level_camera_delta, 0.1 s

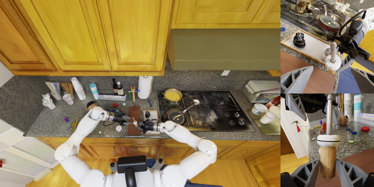R -42 1004 527, -94 26 22, 27 21 94, 23. L -101 949 540, 88 47 3, 22 -36 -91, 62. Camera 1111, -1 74 68, 100 1 0

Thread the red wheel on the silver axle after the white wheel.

R500500500500500500477 L461510533501481507502
